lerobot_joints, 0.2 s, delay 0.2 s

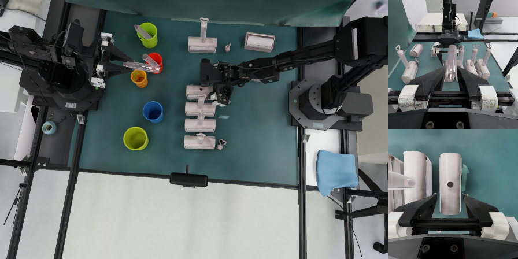R joints -1 7 36 -1 18 -3, 12 -46 54, 1 49 -87, 100 4 3, 50. L joints -3 -62 71 56 2 -57, -8 198 259, -3 -98 -18, -100 3 1, 19. Camera -315 -9 901, 20 1 -98, 8 -100 1
{"right_j1.pos": -1.2, "right_j2.pos": 6.7, "right_j3.pos": 35.7, "right_j4.pos": -1.4, "right_j5.pos": 18.2, "right_j6.pos": -3.5, "right_grip.pos": 76, "left_j1.pos": -2.9, "left_j2.pos": -62.0, "left_j3.pos": 70.6, "left_j4.pos": 56.2, "left_j5.pos": 1.8, "left_j6.pos": -56.8, "left_grip.pos": 29}

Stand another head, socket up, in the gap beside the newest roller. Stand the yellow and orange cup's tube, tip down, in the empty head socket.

{"right_j1.pos": -1.1, "right_j2.pos": -3.2, "right_j3.pos": 39.3, "right_j4.pos": -1.1, "right_j5.pos": 20.2, "right_j6.pos": -3.7, "right_grip.pos": 75, "left_j1.pos": -1.6, "left_j2.pos": -44.8, "left_j3.pos": 62.0, "left_j4.pos": 34.5, "left_j5.pos": -8.3, "left_j6.pos": -34.6, "left_grip.pos": 0}
